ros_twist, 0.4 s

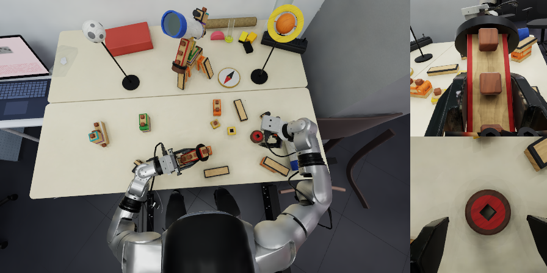R 314 -227 49, 13 50 -86, 96 -29 -2, 73. L 237 27 118, 29 -96 -1, -94 -29 -16, 31. Camera 138 0 703, 27 -1 -96, -5 -100 0

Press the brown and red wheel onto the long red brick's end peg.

right_twist: {linear: {x: -0.001, y: 0.001, z: -0.002}, angular: {x: 0.00, y: 0.00, z: 0.00}}
right_gripper: {position: 0.073}
left_twist: {linear: {x: 0.000, y: 0.000, z: 0.000}, angular: {x: 0.00, y: 0.00, z: 0.00}}
left_gripper: {position: 0.020}
